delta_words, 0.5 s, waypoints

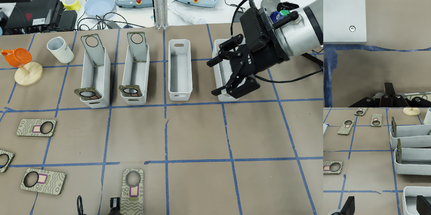R 108 392 259, -71 71 -2, -2 0 100, 87. L -186 665 -74, -25 95 19, 0 -20 98, 0. Camera 693, -4 91 42, 100 5 0

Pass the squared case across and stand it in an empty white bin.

R right 0 open 1 L right 12 up 25 away 19 tipnear 7 cw 28 open 41
